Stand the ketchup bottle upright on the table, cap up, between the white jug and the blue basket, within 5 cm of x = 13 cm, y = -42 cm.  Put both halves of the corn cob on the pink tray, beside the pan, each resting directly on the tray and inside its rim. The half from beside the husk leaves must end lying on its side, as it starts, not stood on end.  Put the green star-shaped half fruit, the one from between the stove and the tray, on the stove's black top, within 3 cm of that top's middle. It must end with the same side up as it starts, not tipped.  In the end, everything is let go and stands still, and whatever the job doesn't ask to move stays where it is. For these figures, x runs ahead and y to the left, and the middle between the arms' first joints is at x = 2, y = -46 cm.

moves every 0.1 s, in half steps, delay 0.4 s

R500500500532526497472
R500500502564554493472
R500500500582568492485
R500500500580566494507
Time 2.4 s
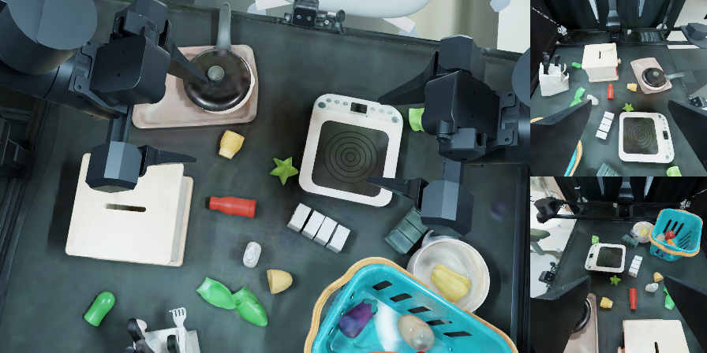C578 R484618291574567494491501400085 L531619287424563514518500598087

R500498500580566492500
R500496500580566492500
R500500500580566492500
R500498500580566492500
R498498502548540495500
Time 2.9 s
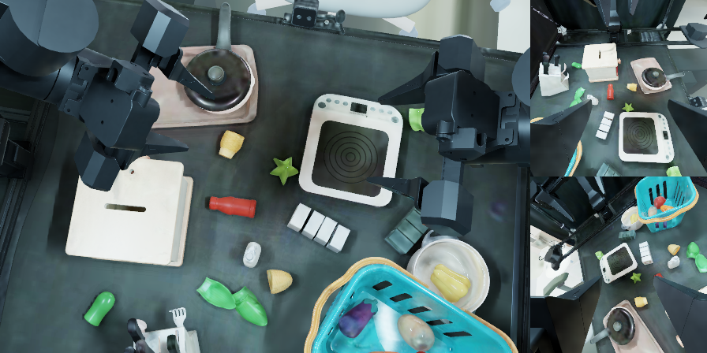C578 R484619291574567493448551431059 L531619287424563514518500598086

R500498500516512498500
hold
R500496500
hold
R502500498502502500500
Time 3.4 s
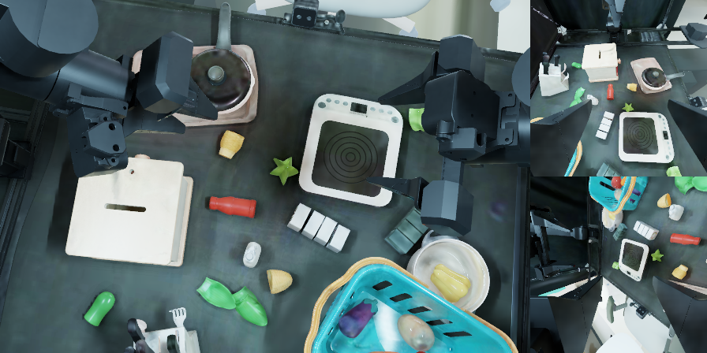C578 R484619291574567494433574499058 L531619287424563514518500598086

R511506491509510505500
R526518481517518512500
R537528470524526518500
R544540459530534521500
R551552452537542524500
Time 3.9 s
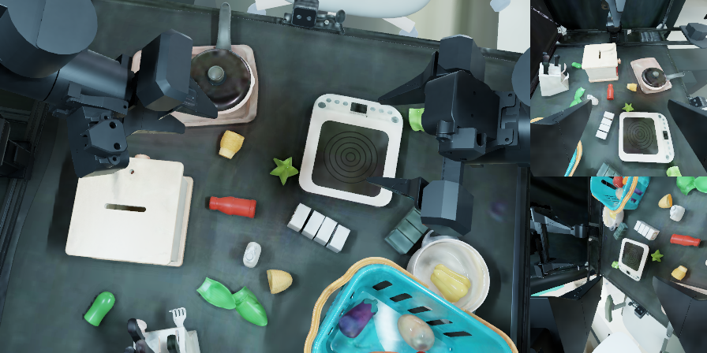C578 R484619291574567494432574499058 L531619287424563514518500598086

R552564442541552526500
R552576434541558528500
R549586429541560530500
R543594425541564530500
R533602426539566530500
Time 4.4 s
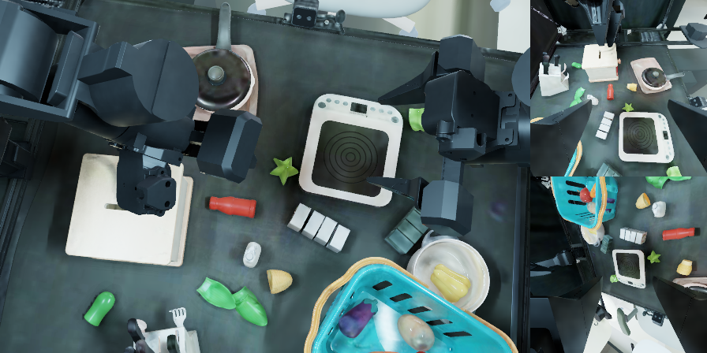C578 R493627283561579492426560530058 L531619287424563514518500598086

R523606427537566530500
R513604432533564529500
R504598439529558527500
R497588450523552524500
R494574460518542520500
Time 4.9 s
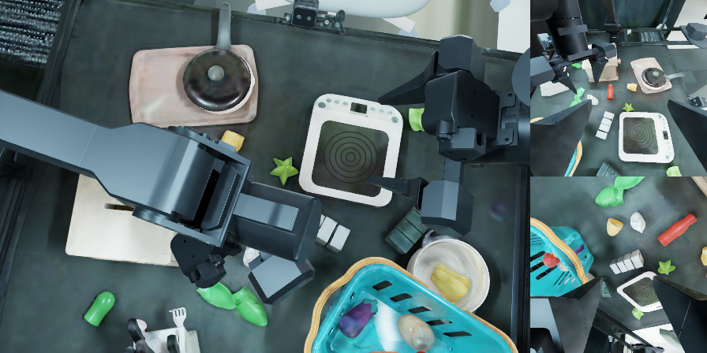C578 R504652263531595497452518586058 L531619287424563514518500598086

R495556470514532515500
R496532482509520507500
R499512494502508502500
hold
hold
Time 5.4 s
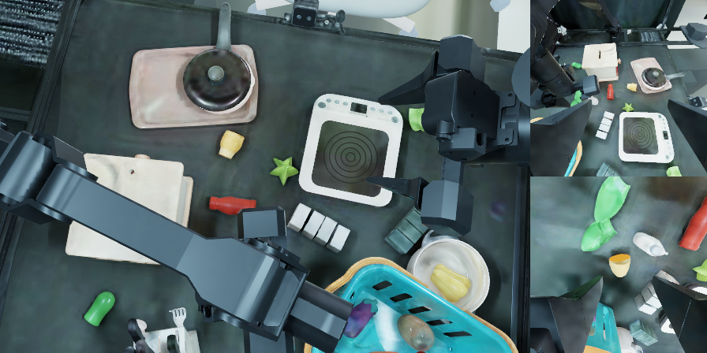C578 R504674250510599507494494600058 L531619287424563514518500598086

hold
hold
hold
R504512500
R506522499
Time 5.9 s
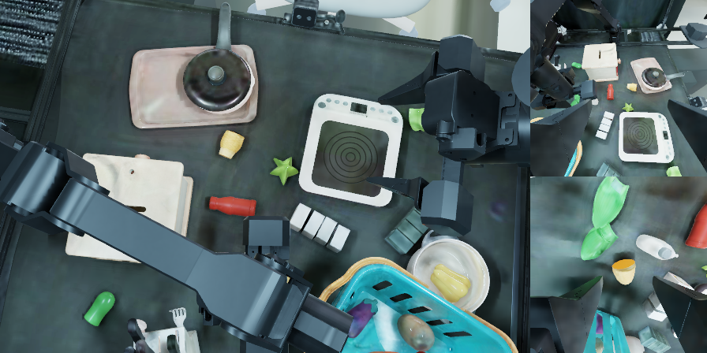C578 R504676249508599509500491600058 L531619287424563514518500598086

R506530501
R506532501
R506530501
R506528501502502500500
R506530501
R508530501
R504520502500502500495
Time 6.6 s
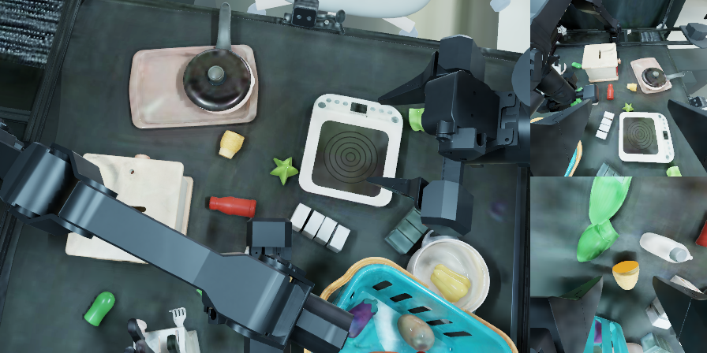C578 R505682249508599509500491600058 L531619287424563514518500598086

R502510502500502500495
R500504500500500502490
R500500500500498500490
R500500500500500500495
R500502500500500500490
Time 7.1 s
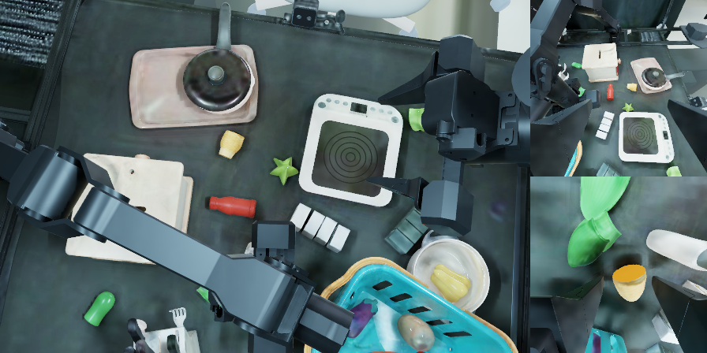C578 R506688249509599509502491600053 L531619287424563514518500598086

R500488500500500500490
R498478500500500500490
R500470500500500500490
R500468500500500500495
R500468500498500496490
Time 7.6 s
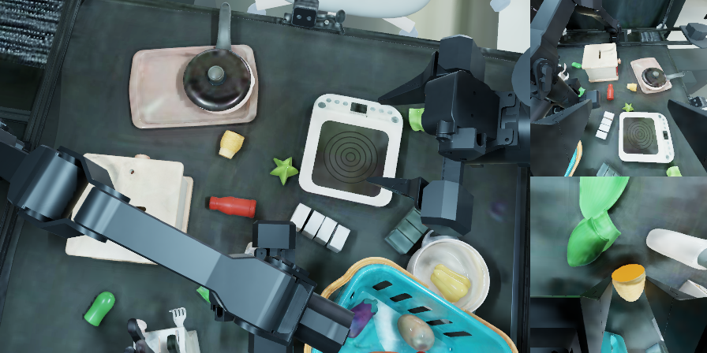C578 R507688249509599509502491600033 L531619287424563514518500598086

R500470500495500494495
R500470500497500494495
R500468498498500496495
R500470500497500492505
R500468500495500486500
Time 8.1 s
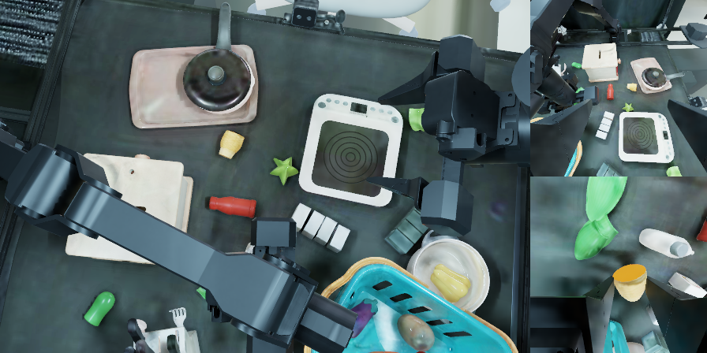C578 R506681249509599508502491600031 L531619287424563514518500598086

R500482500495500490500
R500494500
hold
hold
hold
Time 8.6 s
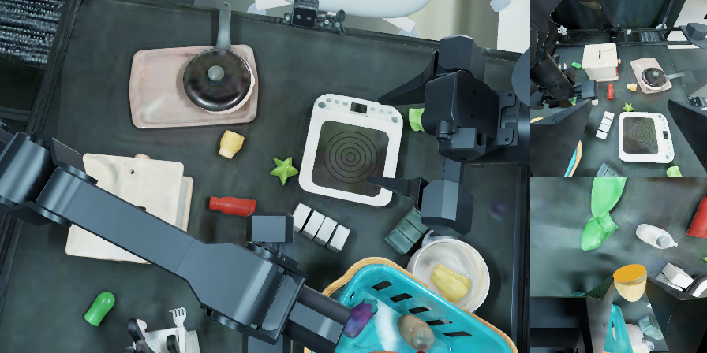C578 R507674249516599505501495600031 L531619287424563514518500598086

hold
R501500508500496500500
R499498528500484500500
R496496561498468502500
R491494589496454504500
R484494614494442505500
R471496630494430505500
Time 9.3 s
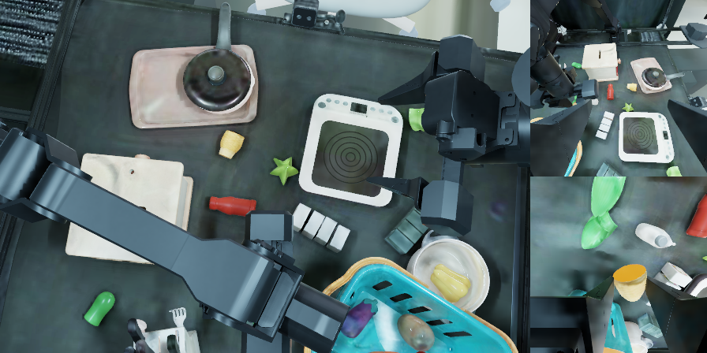C578 R506673251517598505500495600031 L531619287424563514518500598086

R456498641495422507500
R439500645495416507500
R424504643495412507500
R411506632495410507500
R400508619494410505500
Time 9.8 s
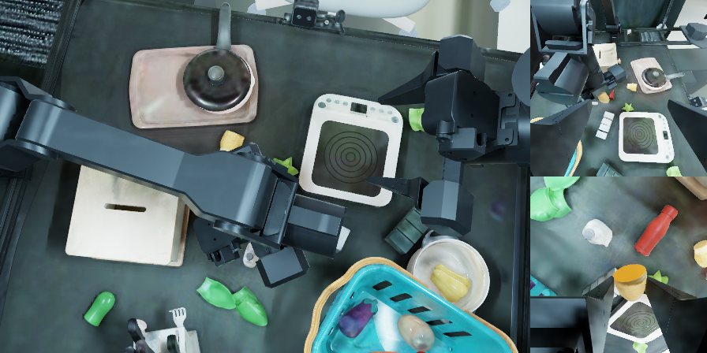C578 R502672277510599509454496588031 L531619287424563514518500598086

R394512603496412504500
R394514585499418506500
R398516567499426506500
R407514552498434504500
R423514536498446502500
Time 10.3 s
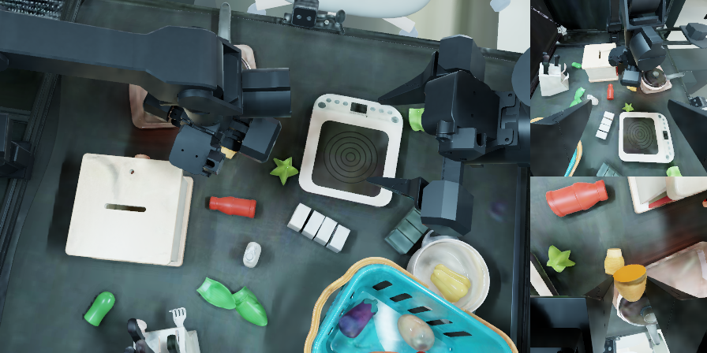C578 R483672307499600510408495538031 L531619287424563514518500598086

R442510524500460502500
R467506511500476502500
R486502505500490500500
hold
hold
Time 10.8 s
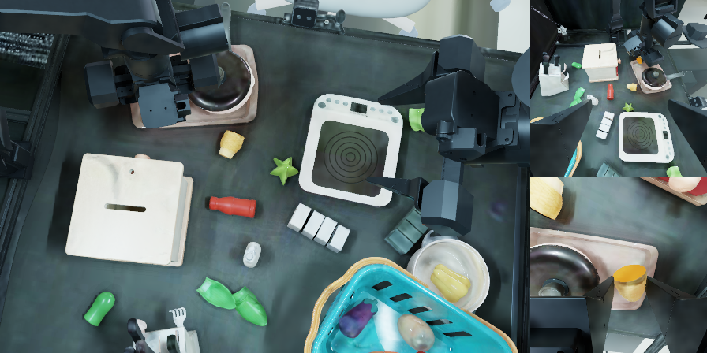C578 R457675323489599506404491474031 L531619287424563514518500598086

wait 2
L496502500
L488512503501500492500
L477524506500498484500
L467538509500496478500
L459550510501494474500
L453562513501494468500
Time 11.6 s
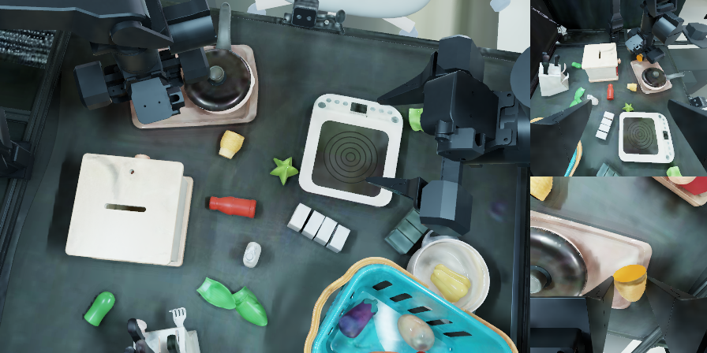C578 R454676324489599505406491467031 L531619287424563514518500598086

L449574515500494462500
L450588517500494460500
L451596517500492460500
L457604516498490458500
L465606514496490458500
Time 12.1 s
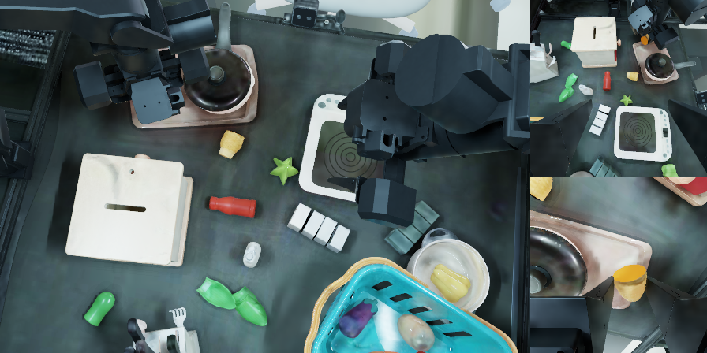C578 R454676324489599505406491467031 L521632290440579511514496599086

L473608513496492460500
L479606512496492462500
L487600509497492466500
L495588509495492470500
L499574506496494476500
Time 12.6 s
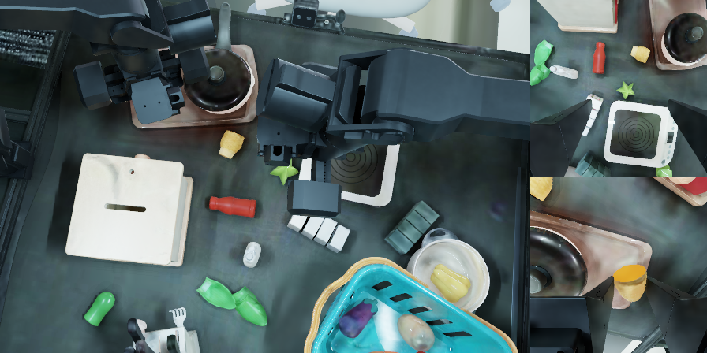C578 R454676324489599505406491467031 L511657294472596506505495600086

L500556504496496482500
L500532502499496488500
L500512500
hold
hold
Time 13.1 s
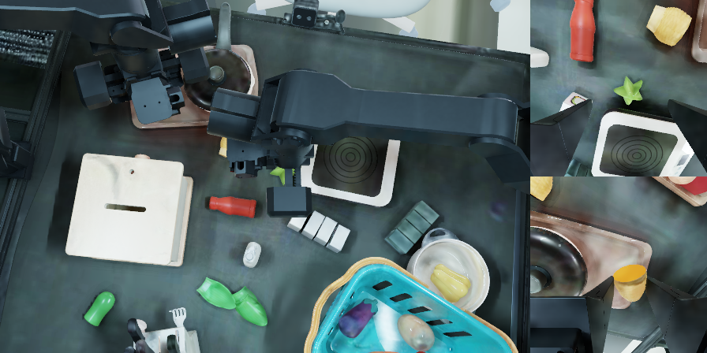C578 R454676324489599505406491467031 L509680295497600501498499600086

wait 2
R502512500 L500512502500500500495
R504524500 L500522502500500500495
R502530500 L498526504500502502490
R500528500 L498528504500500502490
R502528500 L498528504500500500490
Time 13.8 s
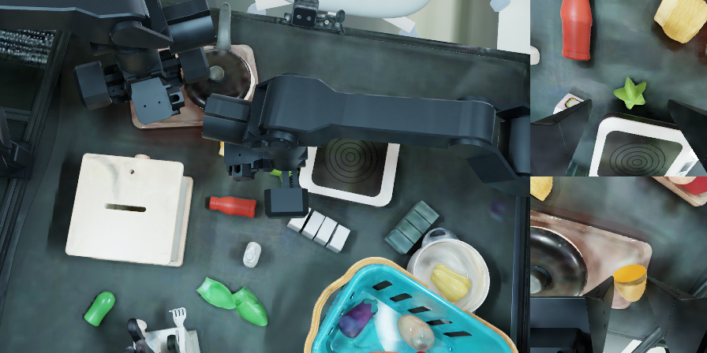C578 R454676324489599505406491467031 L509683295501600500496500600085

R502530500 L498528502
R502530502 L500516502500500500490
R502526502 L500506502500500502490
R500518502 L500502500500500500490
R500508500 L500500500500500500490
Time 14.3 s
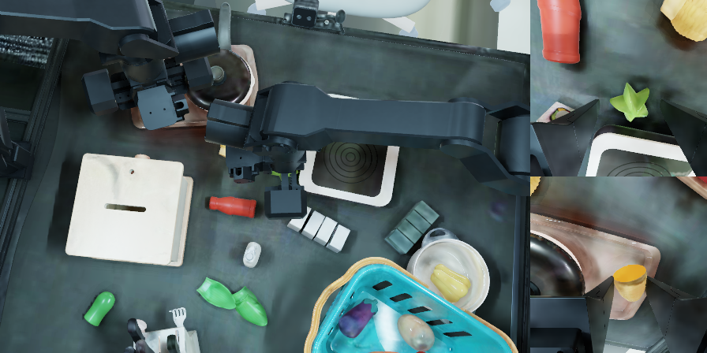C578 R455683324489599505406491467031 L509689296500600501496499600068

R500504500 L498500500500500500490
R500502500500500500520 L498500500500500500490
R498502500500500500520 L498500500500500500495
R498500500500500500513 L496498502500500500490
L493496507500500500495
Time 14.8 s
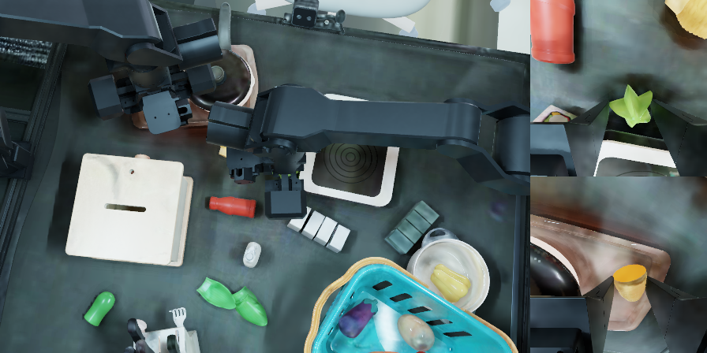C578 R455687324489599505406491467031 L509691296500600501496499600046

R502488498 L491486509500502500495
R502478498 L495476507500500500495
R504480500 L498482502500500500505
R502480498 L496482502
R502476498 L496478502
